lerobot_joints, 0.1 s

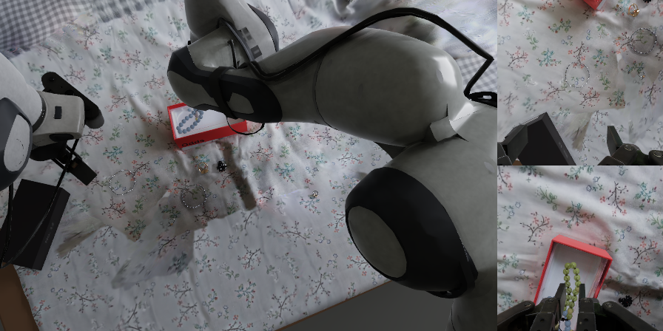R joints 17 32 14 -97 -9 128 93, 594 24 109, 0 -1 -100, -86 -52 0, 18. L joints -3 -21 3 -150 2 129 39, 404 307 194, 0 0 -100, -65 -76 0, 88. Camera 114 -20 912, 36 -1 -93, -3 -100 0
{"right_j1.pos": 17.1, "right_j2.pos": 32.4, "right_j3.pos": 13.9, "right_j4.pos": -96.9, "right_j5.pos": -8.9, "right_j6.pos": 128.2, "right_j7.pos": 93.3, "right_grip.pos": 21, "left_j1.pos": -2.9, "left_j2.pos": -20.9, "left_j3.pos": 2.6, "left_j4.pos": -150.4, "left_j5.pos": 1.7, "left_j6.pos": 128.9, "left_j7.pos": 39.1, "left_grip.pos": 100}

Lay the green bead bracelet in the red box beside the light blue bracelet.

{"right_j1.pos": 17.1, "right_j2.pos": 34.1, "right_j3.pos": 13.7, "right_j4.pos": -96.9, "right_j5.pos": -9.2, "right_j6.pos": 129.9, "right_j7.pos": 93.4, "right_grip.pos": 0, "left_j1.pos": -2.9, "left_j2.pos": -20.9, "left_j3.pos": 2.6, "left_j4.pos": -150.4, "left_j5.pos": 1.7, "left_j6.pos": 128.9, "left_j7.pos": 39.1, "left_grip.pos": 100}
